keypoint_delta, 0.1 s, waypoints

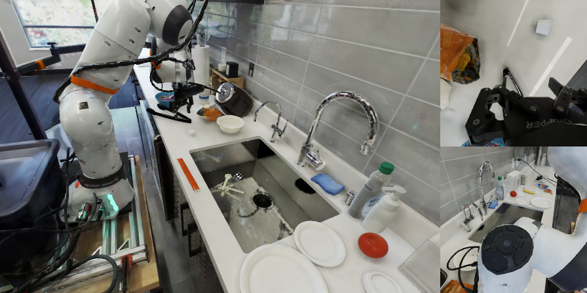R -184 553 1092, 3 100 0, -65 2 -76, 88. Camera 787, 3 57 82, 100 -5 0

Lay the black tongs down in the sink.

R482503553480503507505497489
